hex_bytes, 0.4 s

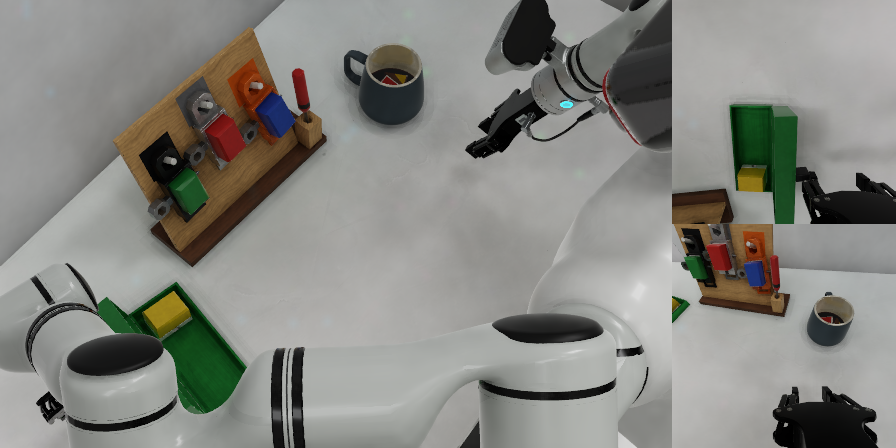R 188 983 688, -42 89 19, 46 3 89, 35. L -278 996 353, -16 97 20, -76 0 -64, 58. Camera 1079, 0 87 50, 100 0 0

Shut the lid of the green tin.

8008008008008008006937C668C725800800800121
